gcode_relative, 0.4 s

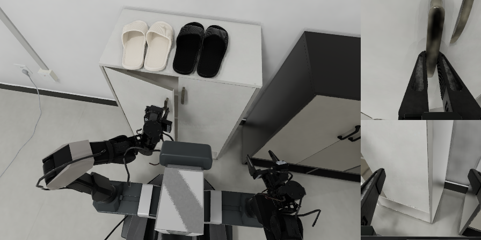R 160 -284 -185, 94 31 -15, 30 -95 -8, 93. L 287 91 -119, 95 -23 -24, -23 -97 0, 12. Camera -113 10 576, 46 3 -89, 9 -100 2

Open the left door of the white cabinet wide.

T1 G91 G1 X50.2 Y42.9 Z25.5 A2.7 B6.2 C13.5 S72.1
T2 G91 G1 X-60.5 Y44.4 Z0.7 A0.0 B0.4 C0.5 S5.2
